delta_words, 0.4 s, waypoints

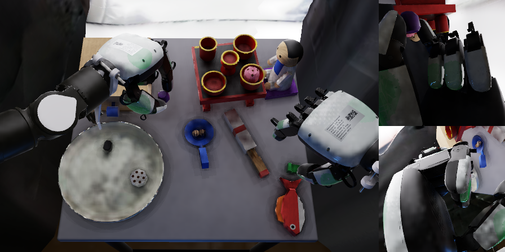R 173 573 215, -69 69 -20, 55 33 -76, 51, tips 36 108 76, 38 32 83, 11 74 12, 24 73 -4, 37 72 -19. L -42 599 332, 82 54 -20, 30 -11 95, 19, tips 50 -96 59, 49 -52 62, 29 -76 1, 46 -71 -7, 57 -73 -27. Camera 702, 0 91 41, 100 0 0

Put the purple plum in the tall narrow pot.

R right 0 tipaway 0 open 5t500500500i500501500 L right 47 up 33 away 64 cw 8 tipleft 2 close 11t500500500
